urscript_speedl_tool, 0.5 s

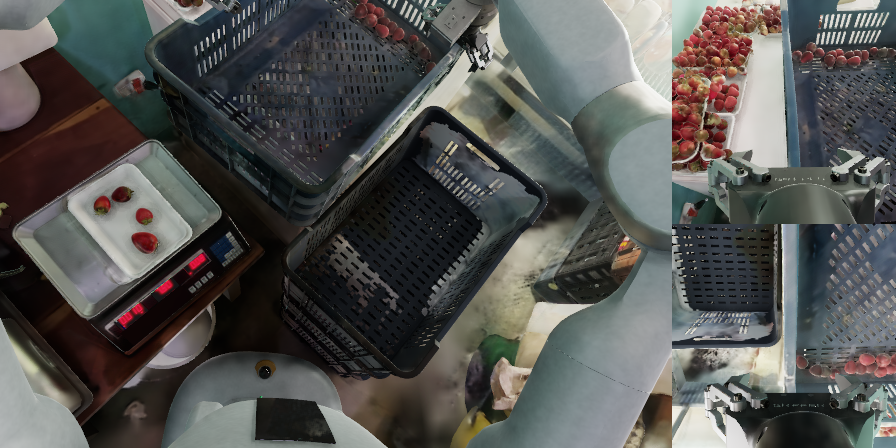R 335 611 562, 23 93 30, -76 -2 65, 101. L -93 610 627, 40 79 47, 76 0 -65, 101. Camera 989, 18 93 31, 98 -19 0

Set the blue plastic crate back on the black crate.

speedl(in_tool([-0.019, -0.006, 0.017, 0.02, -0.07, -0.04]), a=5) # right
rq_move(0) # right
speedl(in_tool([0.004, -0.002, 0.016, 0.03, 0.06, -0.04]), a=5) # left
rq_move(1) # left
